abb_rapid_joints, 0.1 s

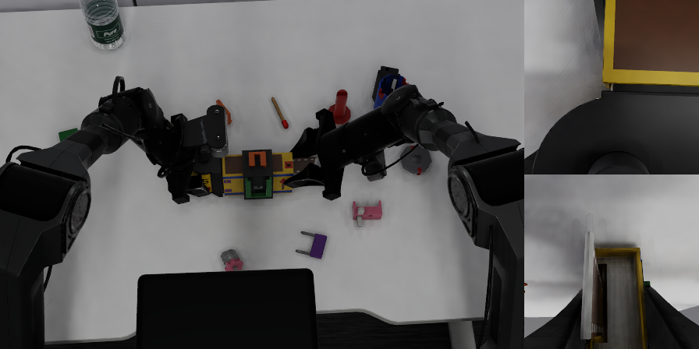R joints 15 122 -71 61 54 61, 358 -61 48, 0 70 -71, -100 1 1, 36. L joints -20 123 -79 -29 47 88, 369 87 19, 0 -38 -93, -100 -2 1, 49. Camera -193 17 1144, 45 -2 -89, -5 -100 0
T_ROB_R: MoveAbsJ [14.9,121.8,-70.9,60.6,54.0,60.9], vmax, fine, tool0;
T_ROB_R: g_MoveTo 35.7;
T_ROB_L: MoveAbsJ [-19.8,122.7,-78.7,-28.8,47.1,87.8], vmax, fine, tool0;
T_ROB_L: g_MoveTo 48.8;

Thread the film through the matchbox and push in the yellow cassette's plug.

T_ROB_R: MoveAbsJ [15.0,121.8,-70.9,60.6,54.0,60.8], vmax, fine, tool0;
T_ROB_R: g_MoveTo 23.9;
T_ROB_L: MoveAbsJ [-20.0,122.4,-77.9,-29.9,46.3,88.6], vmax, fine, tool0;
T_ROB_L: g_MoveTo 37.1;
